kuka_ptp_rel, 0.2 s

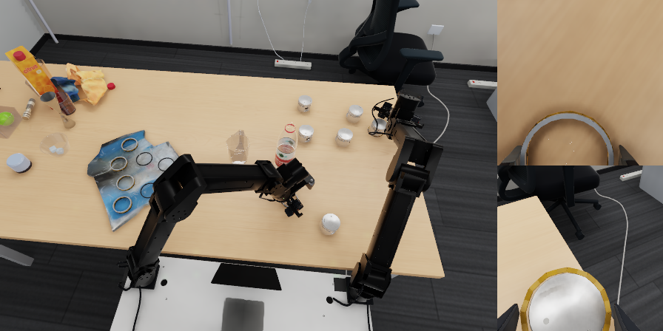R joints -15 139 107 6 11 6, 633 -528 59, 76 -44 -47, -49 -87 0, 58. L joints -57 121 86 -28 -2 0, 265 -110 13, 23 -36 -90, -84 -55 0, 58. Camera -158 1 867, 54 3 -84, 6 -100 1

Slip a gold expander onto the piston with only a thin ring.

R: PTP_REL {A1 -0.01, A2 0.06, A3 0.08, A4 0.01, A5 -0.01, A6 -0.01}
R: GRIP(45.1)
L: GRIP(45.2)
